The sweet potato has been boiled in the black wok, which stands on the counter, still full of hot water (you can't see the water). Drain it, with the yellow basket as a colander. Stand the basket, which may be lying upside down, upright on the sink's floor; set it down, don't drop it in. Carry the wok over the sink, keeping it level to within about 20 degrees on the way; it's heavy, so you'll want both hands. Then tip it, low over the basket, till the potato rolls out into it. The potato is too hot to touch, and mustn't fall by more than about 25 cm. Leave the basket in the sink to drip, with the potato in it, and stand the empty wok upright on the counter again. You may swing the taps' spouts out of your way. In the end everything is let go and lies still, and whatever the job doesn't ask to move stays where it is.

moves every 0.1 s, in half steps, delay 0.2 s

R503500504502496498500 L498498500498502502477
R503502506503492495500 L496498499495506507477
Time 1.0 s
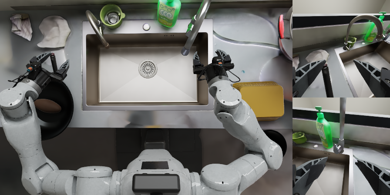C589 R556717296490559580599500512079e610714193 L405718293533558574592496462079e391707171

R510506512504488491500e538448485 L493494497490510512486
R513510516506482489500e551426480 L489494498487514517500
R524510522507476482500 L485492497482518524500e461392519
R524514522507472480500 L483492497480520526500e466378525
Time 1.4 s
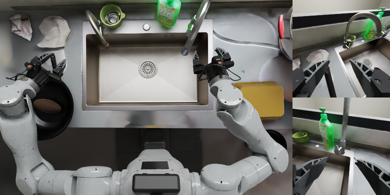C589 R556717298486556582598496520079e614709192 L404717293534563570590499457057e388700173

R534520518501476484500e536418483 L481492495479522528500
R539528511495478485500e530420488 L481492495478522526500
R554532504485484486500 L479490496478522526500
R558536497478488490500 L479492496479520528500
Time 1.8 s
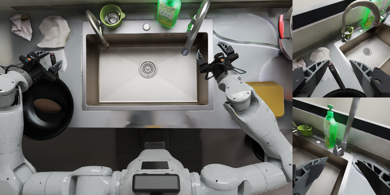C589 R559720302475555580591485539079e621695188 L401714292531577555582508443056e382679178

R566532492476496492500 L479492496480520526500
R568530485477502494500 L483492495480520524500
R549522489483502497500 L485496497487512517500
R552518484487508498500 L487498494488508512500
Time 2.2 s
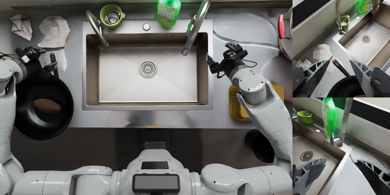C589 R570727300474568568587486548079e624685187 L398712291523589540570513429056e383660186

R561518477488512500500e510430478 L484500489486508513500
R566520473487514498500e508426476 L484496489488508512500
R570518471489516498500 L482500479489500506500
R570510473492518501500 L478502471490494500500
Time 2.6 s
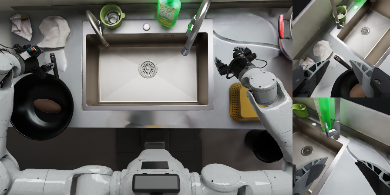C589 R580731296477575562589491544079e625676184 L395711290516594530563514423056e386652191

R576512470492520499500 L478500468491492498500
R575518466490520500500e488420482 L474504460493484493500
R573518464490520500500e487426484 L473506454494480489500e491512465
R575520464490520500500 L475508452493480485500e491514461
